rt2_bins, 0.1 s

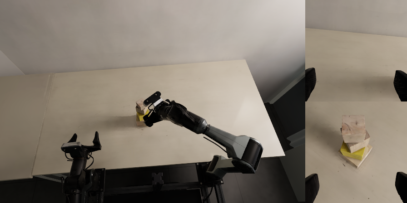R 245 -33 262, 46 33 -82, 58 -81 0, 99. L 178 298 189, 97 -1 -24, 1 -100 8, 100. Camera -127 -7 1015, 49 -3 -87, -7 -100 -1

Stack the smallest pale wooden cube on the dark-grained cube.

1 128 128 128 128 128 128 0 128 128 128 128 128 128 0
